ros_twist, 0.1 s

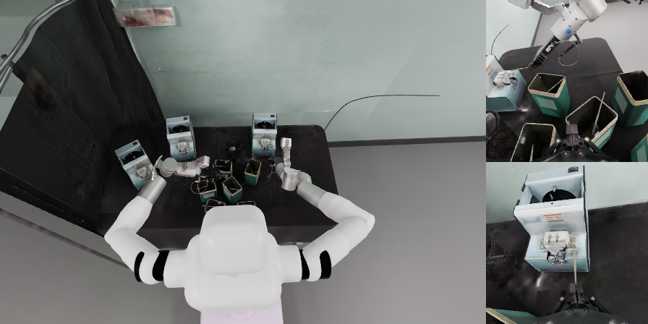R 573 -201 99, 78 14 -60, 5 -98 -17, 2. L 441 51 160, 6 -90 -44, -99 -1 -11, 0. Camera -128 -20 1319, 48 -2 -88, -1 -100 1

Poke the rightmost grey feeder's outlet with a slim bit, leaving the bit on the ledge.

right_twist: {linear: {x: 0.037, y: -0.006, z: 0.004}, angular: {x: -0.03, y: -0.02, z: -0.27}}
right_gripper: {position: 0.000}
left_twist: {linear: {x: 0.000, y: 0.000, z: 0.000}, angular: {x: 0.00, y: 0.00, z: 0.00}}
left_gripper: {position: 0.000}
